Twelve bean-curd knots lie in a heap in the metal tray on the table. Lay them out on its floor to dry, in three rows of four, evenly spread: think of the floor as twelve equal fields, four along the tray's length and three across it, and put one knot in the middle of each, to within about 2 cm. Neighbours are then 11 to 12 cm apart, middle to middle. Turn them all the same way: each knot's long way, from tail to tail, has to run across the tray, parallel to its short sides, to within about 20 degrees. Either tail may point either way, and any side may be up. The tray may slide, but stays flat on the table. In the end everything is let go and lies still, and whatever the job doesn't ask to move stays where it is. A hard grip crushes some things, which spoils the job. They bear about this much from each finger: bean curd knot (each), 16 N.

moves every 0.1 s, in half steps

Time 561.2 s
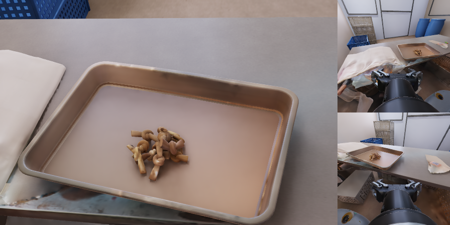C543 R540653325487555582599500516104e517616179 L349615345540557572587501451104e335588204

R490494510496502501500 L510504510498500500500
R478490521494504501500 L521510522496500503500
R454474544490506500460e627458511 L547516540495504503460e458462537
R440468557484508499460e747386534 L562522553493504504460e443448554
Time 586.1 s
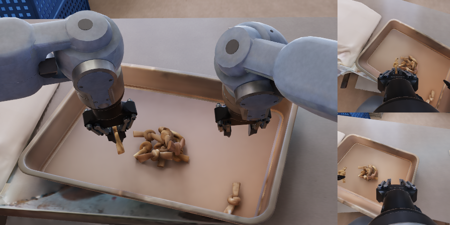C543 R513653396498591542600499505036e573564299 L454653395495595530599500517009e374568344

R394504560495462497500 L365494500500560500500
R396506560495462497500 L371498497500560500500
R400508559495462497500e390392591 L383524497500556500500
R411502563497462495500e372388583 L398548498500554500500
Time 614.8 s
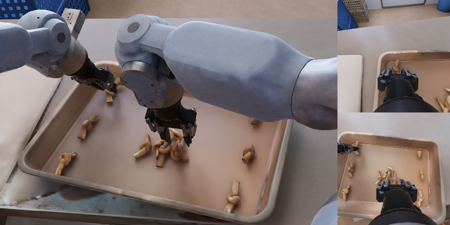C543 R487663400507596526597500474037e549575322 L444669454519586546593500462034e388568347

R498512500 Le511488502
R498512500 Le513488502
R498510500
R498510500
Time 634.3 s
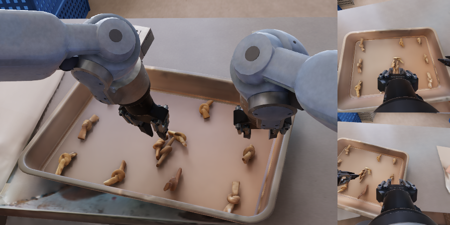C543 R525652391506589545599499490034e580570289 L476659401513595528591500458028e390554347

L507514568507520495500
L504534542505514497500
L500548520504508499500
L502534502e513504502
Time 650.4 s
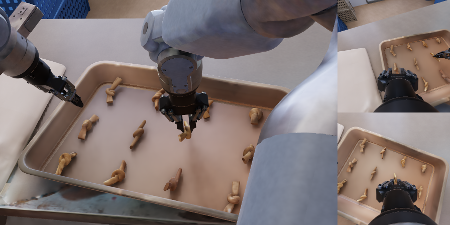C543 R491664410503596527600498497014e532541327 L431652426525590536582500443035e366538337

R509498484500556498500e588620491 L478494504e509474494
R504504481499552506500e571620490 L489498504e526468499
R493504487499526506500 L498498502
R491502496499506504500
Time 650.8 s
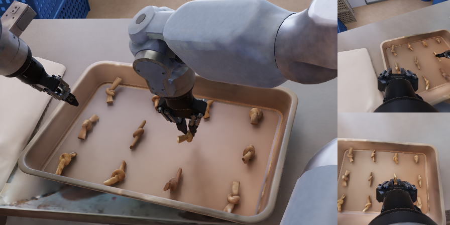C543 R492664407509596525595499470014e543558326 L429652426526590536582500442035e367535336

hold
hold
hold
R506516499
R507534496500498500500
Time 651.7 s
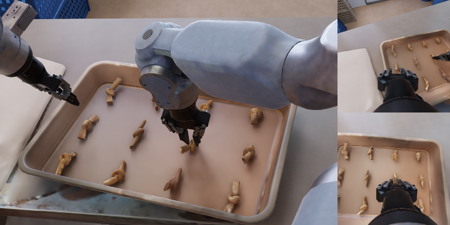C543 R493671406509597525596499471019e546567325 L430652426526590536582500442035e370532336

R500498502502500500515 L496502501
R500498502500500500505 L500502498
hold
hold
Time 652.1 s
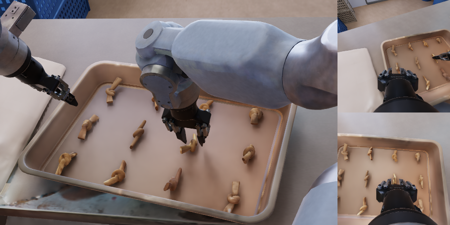C543 R494671406509596525596499470034e546566325 L429652426525590536582500443035e370532336

hold
R498478500 L502496481500498500500
R498458500 L502494461498494502500
R500430480504500499500e538502476 L506490427496492503500
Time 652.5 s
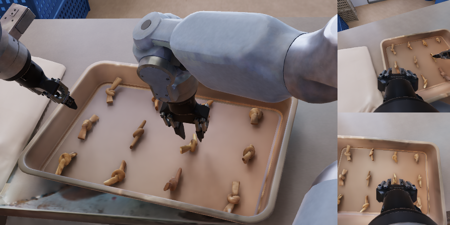C543 R493667406509597525596499470035e546565325 L429651423524590536583500445035e370530335

R503416453506500499500e558504462 L509486402496490501500
R493436414506496501500 L511482384494490501500e482446461
R492456389508494500500 L512482377495490503500e488446462
R494468379508494498500 L509482384495490503500
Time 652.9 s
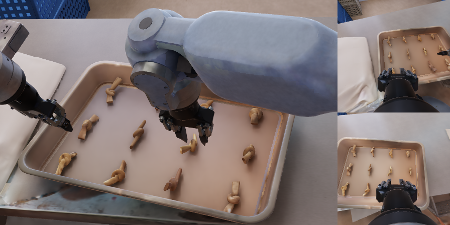C543 R495653389510595530595499470035e560564314 L431647399519592536589500454035e365520327

R496470376507494496500e557504446 L510486386494490501500
R495470381508494498500e549504449 L506488417496494503500
R493474385506494501500 L507492442496498503500
R495480415504496499500 L503494475e478508494
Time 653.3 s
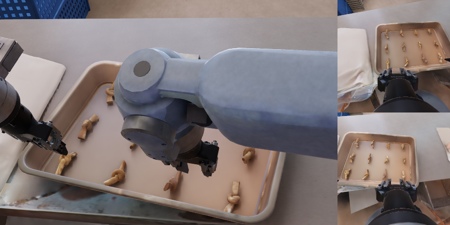C543 R495647366511593535596499472035e570563305 L432645385515593534591501458035e363515323

R497486442504496497500 L502498491e476518501
R500492471
R500498490e503486495
Re500488498
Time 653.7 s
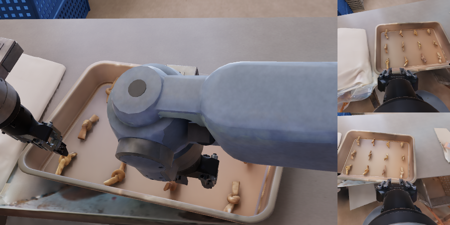C543 R495646361512592537596499473035e571562303 L432645384516593534591500458035e361517323

hold
hold
hold
hold
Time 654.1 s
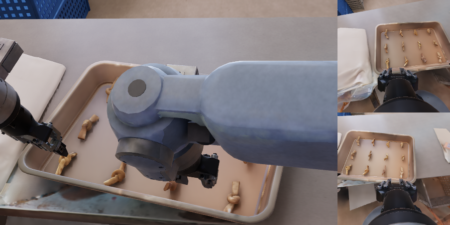C543 R495646361512592537596499473035e571561303 L432645384515593534591500458035e361517323

hold
hold
hold
hold
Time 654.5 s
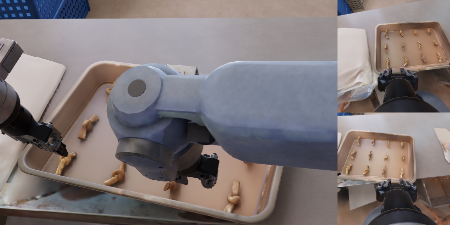C543 R495646361512592537596499473035e571561303 L432645384515593534591500458035e361517323

hold
hold
hold
hold
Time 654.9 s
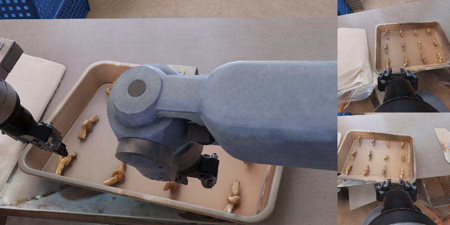C543 R495646361512592537596499473035e571561303 L432645384515593534591500458035e361517323

done
